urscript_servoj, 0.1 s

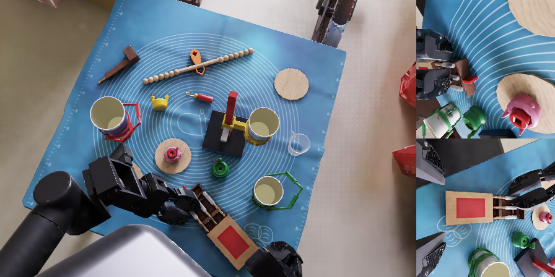R joints -2 -56 60 -130 -21 47 0, 179 -89 44, 19 46 -86, 93 -38 0, 82. L joints 22 11 3 -96 123 42 61, 218 86 24, 10 -63 -77, 85 -35 39, 15. Camera 165 10 941, 25 12 -96, 43 -90 0
servoj([-0.0324, -0.9753, 1.0404, -2.2706, -0.3742, 0.8259, 0.0067]) # right
rq_move(0) # right
servoj([0.3844, 0.1837, 0.0484, -1.6788, 2.1489, 0.7364, 1.0674]) # left
rq_move(208) # left

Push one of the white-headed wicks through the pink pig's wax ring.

servoj([0.3817, 0.2015, 0.0348, -1.6803, 2.1547, 0.7262, 1.0613]) # left
rq_move(210) # left
